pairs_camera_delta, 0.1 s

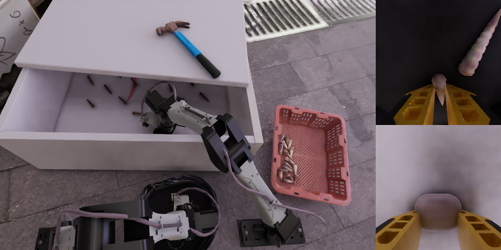R -101 41 941, -20 43 88, 39 -79 47, 41. L -26 362 806, -7 43 90, 99 -3 10, 13. Camera 926, 7 -43 -90

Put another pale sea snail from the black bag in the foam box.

R: position x=+18 y=-17 z=-37 rotation rx=+0.2 ry=+2.2 rz=+3.3 grip=-41 | L: position x=-2 y=-20 z=-32 rotation rx=+0.4 ry=-0.1 rz=+0.6 grip=-13
